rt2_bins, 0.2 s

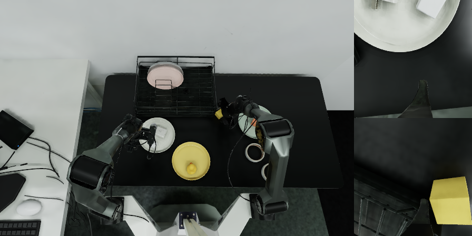R 428 -194 32, 19 25 -95, -92 -29 -26, 59. L 282 227 132, 1 17 -98, -98 18 2, 60. Camera 30 40 1094, 34 -1 -94, -3 -100 0

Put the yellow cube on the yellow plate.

0 128 129 125 128 128 128 103 128 128 128 128 128 128 102
